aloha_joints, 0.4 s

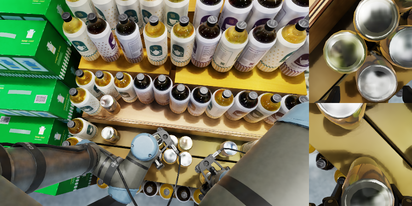R joints -41 -134 -159 21 91 3, 256 -211 121, 0 0 -100, 71 -70 0, 64. L joints -110 -125 -137 -9 91 25, 325 50 135, -1 0 -100, -71 -70 0, 87. Camera 288 -30 950, 31 12 -94, 14 -99 -8
[-1.919, -2.183, -2.393, -0.155, 1.592, 0.441, 1.00, -0.717, -2.341, -2.770, 0.369, 1.584, 0.058, 0.73]

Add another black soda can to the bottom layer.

[-1.611, -2.115, -2.483, -0.123, 1.597, 0.880, 1.00, -0.455, -2.249, -2.757, 0.271, 1.593, 0.320, 0.27]
